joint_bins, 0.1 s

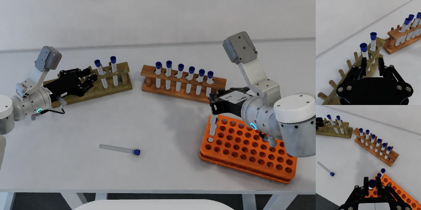R joints 69 56 -64 -123 112 41 -49, 478 -99 242, 68 34 -65, 45 -89 1, 14. L joints -38 36 23 -64 -27 13 -44, 634 215 121, 69 -66 -30, -69 -72 1, 22. Camera 24 7 878, 56 3 -83, 1 -100 -3

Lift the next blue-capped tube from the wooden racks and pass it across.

128 128 128 128 128 128 128 0 128 128 128 129 128 127 128 79
